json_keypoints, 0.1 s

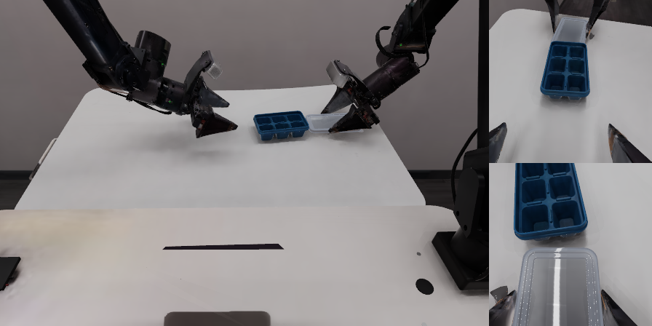R 396 -245 23, -1 72 -69, 100 -1 -3, 69. L 370 -14 60, 12 -89 -44, -99 -16 6, 87. Camera -195 -15 431, 74 -5 -67, -5 -100 2
{"right": {"points": [397.8, -331.7, 106.3, 351.7, -244.9, 24.4, 440.5, -245.8, 21.6]}, "left": {"points": [355.7, 92.3, 113.3, 317.4, -23.0, 63.1, 423.1, -5.6, 57.1]}}

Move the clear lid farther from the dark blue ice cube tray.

{"right": {"points": [397.4, -332.1, 109.9, 370.7, -246.9, 26.2, 419.0, -247.5, 24.2]}, "left": {"points": [355.7, 92.0, 113.5, 317.1, -23.2, 63.3, 423.1, -5.9, 57.3]}}
